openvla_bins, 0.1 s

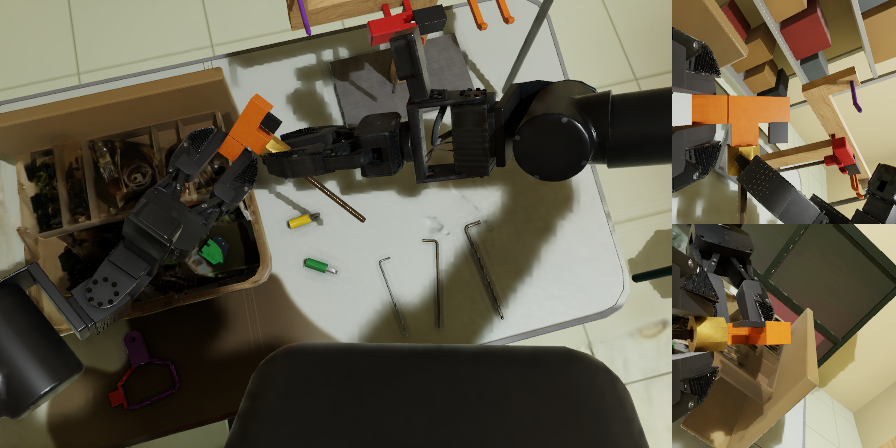R -76 -92 657, -96 4 27, 21 -50 84, 31. L -137 -98 665, 46 -74 49, 79 59 15, 26. Camera 780, 0 -23 -97

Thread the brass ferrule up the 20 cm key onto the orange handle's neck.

127 127 128 128 128 128 0 128 128 128 128 128 128 0
